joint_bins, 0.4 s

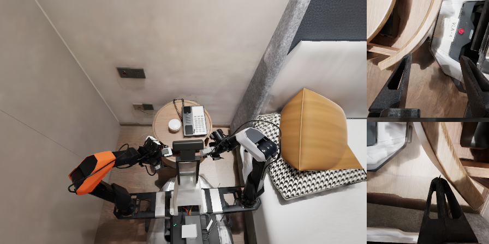R joints 31 99 -38 2 11 -68, 235 -147 115, 7 38 -92, 98 14 14, 0. L joints -50 79 -42 16 -6 29, 173 114 219, 11 -51 -85, -98 -21 0, 55. Camera -99 28 1119, 50 -3 -87, -6 -100 0

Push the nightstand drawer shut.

118 140 101 146 133 119 0 152 103 129 154 120 138 140
